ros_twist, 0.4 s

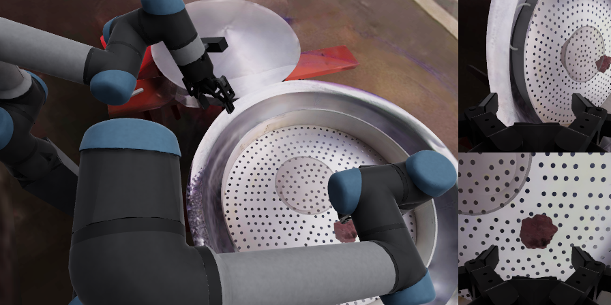R 613 -519 143, -1 1 -100, 79 -61 -1, 85. L 503 -82 261, 12 -44 -89, 24 -86 46, 85. Camera 228 -459 864, 31 37 -88, 77 -64 0

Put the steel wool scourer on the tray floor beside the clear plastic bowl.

right_twist: {linear: {x: 0.000, y: -0.001, z: 0.021}, angular: {x: 0.00, y: 0.00, z: 0.00}}
right_gripper: {position: 0.085}
left_twist: {linear: {x: 0.000, y: 0.000, z: 0.000}, angular: {x: 0.00, y: 0.00, z: 0.00}}
left_gripper: {position: 0.085}
